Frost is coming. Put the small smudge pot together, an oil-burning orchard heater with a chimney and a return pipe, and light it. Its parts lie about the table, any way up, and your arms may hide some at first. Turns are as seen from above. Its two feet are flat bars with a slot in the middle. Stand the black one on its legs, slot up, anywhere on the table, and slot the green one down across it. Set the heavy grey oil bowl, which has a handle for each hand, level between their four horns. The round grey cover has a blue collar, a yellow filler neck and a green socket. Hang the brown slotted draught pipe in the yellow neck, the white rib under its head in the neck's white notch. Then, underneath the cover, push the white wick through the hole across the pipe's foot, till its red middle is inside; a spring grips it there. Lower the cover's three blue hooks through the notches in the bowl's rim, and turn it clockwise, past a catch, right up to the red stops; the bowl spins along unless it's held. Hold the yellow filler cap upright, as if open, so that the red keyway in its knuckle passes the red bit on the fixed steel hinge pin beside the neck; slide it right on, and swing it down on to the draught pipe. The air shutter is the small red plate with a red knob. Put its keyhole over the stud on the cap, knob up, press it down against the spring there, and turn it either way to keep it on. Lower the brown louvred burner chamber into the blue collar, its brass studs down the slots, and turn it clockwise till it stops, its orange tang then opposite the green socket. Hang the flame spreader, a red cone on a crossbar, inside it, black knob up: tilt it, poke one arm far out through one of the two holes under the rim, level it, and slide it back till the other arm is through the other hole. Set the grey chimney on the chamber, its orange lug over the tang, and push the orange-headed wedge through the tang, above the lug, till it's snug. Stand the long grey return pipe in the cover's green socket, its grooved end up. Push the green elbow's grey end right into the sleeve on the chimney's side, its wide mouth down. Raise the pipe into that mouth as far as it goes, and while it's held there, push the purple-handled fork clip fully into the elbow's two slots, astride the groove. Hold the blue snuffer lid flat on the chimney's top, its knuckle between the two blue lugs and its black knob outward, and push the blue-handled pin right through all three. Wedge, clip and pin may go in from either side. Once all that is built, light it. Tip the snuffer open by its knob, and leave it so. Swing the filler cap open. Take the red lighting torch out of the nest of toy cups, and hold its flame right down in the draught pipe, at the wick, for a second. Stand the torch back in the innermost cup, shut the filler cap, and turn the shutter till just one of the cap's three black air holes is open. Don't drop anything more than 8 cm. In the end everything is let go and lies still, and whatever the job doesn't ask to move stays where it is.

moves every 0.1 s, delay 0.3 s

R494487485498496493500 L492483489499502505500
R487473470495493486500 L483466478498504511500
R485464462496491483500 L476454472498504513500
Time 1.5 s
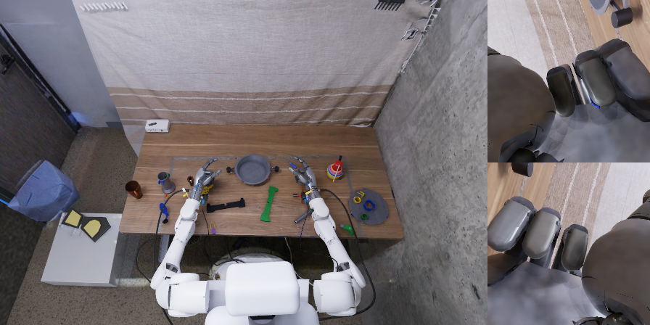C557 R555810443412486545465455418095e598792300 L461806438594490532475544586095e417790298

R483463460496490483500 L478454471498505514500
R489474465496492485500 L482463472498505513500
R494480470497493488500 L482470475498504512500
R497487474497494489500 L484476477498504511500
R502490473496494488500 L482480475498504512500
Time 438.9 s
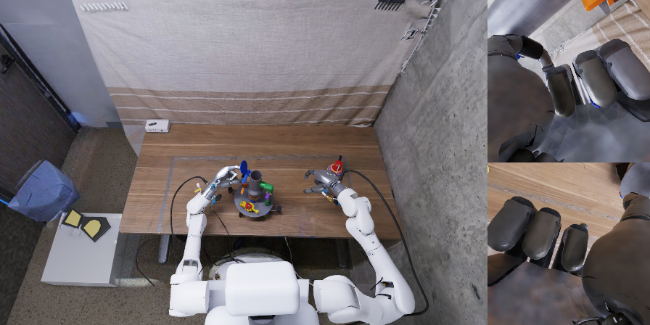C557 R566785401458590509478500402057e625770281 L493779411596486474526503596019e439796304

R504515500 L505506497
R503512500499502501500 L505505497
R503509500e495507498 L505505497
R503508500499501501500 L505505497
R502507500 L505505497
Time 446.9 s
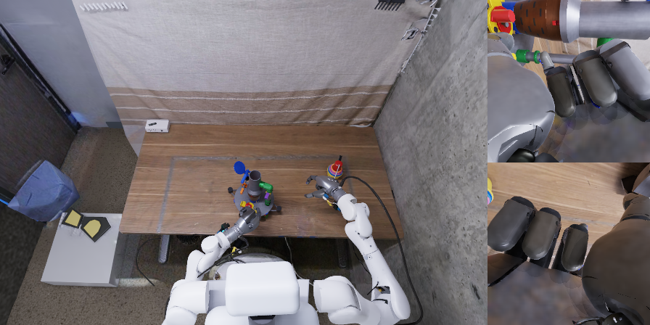C557 R570797402455589508474495404058e622775277 L502808379487547587581455537035e430795252

L509509496504499504500
L511510494503500504500
L508510495502500503500
L508508496502500503500e490499506
L507508496502500503500e488499508
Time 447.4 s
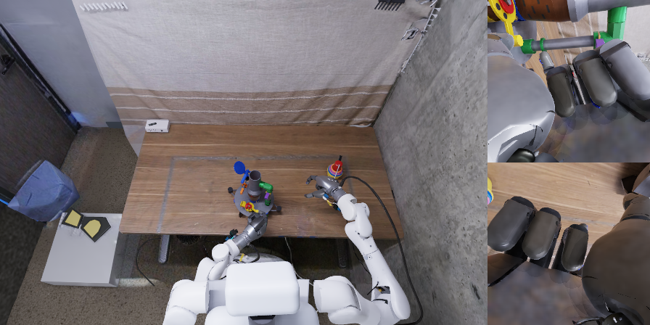C557 R570797402455589508474495404058e622775277 L508813376482538591585459534035e429793250

L508506497503501503500
L507505498503500503500
L504504498
L502502499e494500506
Le494499506
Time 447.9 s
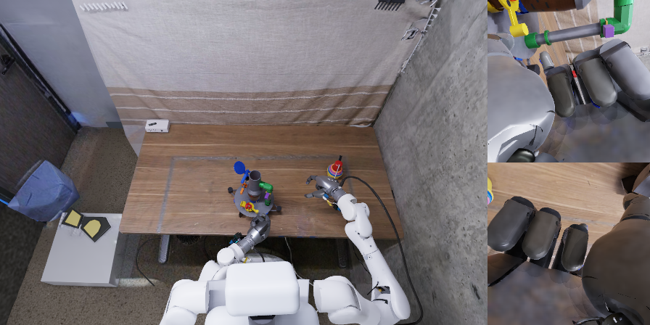C557 R570797402455589508474495404058e622775277 L511816375480533592587462532035e426793251

hold
hold
hold
hold
hold
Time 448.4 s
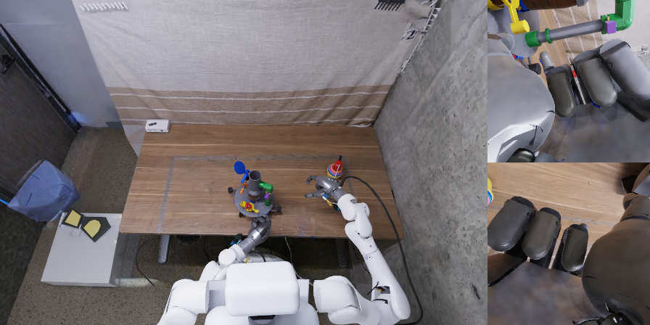C557 R570797402455589508474495404058e622775277 L511817374480532593587463532035e425793253

hold
L499503507
L498505513499500499500
L498504515
L496503514500499499495e495502515
L497503511500499500495e493501514
L498503509
L500502507
L499502506
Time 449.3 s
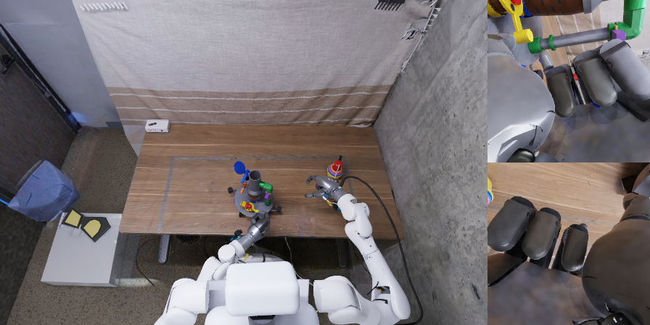C557 R570797402455589508474495404058e622775277 L510819380480533592586462533031e425794257

L499502506
L499502507
L499501505500500499471
L499499502500500499471
L500499501500500499491
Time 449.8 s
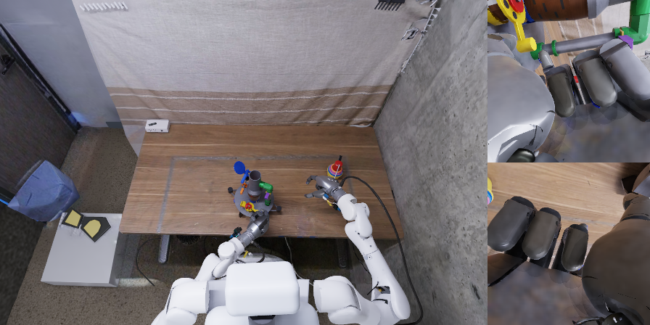C557 R570797402455589508474495404058e622775277 L510820383479533592587462533030e424795260

L500499501500500500491
L499499501500500500491
L499499501
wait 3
L499494501497500492491
L497489501494500485491
L495487502493500483491
L494487503492500483491
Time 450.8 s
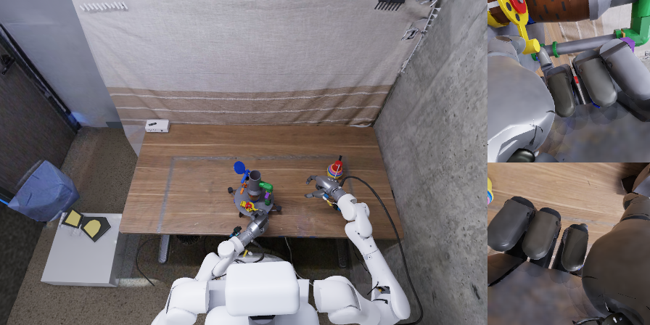C557 R570797402455589508474495404058e622775277 L510820384481535592586460533012e424795261

L493487503492499483491
L492488503492499483491
L492489503492500483491
L491489504493500483491
L490490504493499483491
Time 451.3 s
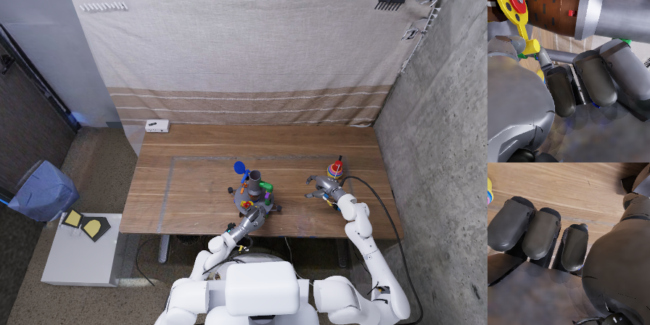C557 R570797402455589508474495404058e622775277 L508814385494550586570441540012e425795258

L490491504492499483491
L489491505492500483491e499500502
L488492505492500483491e498500503
L488494505492500484491
L488494505492500483491
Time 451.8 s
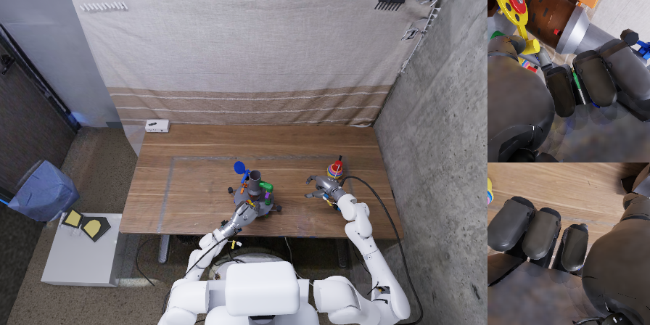C557 R570797402455589508474495404058e622775277 L504808386512561578549428549012e428795257

L488495506493500483491
L488496506493500483491
L487497506492500483491
L487498506492500483491
L487499506492500483491
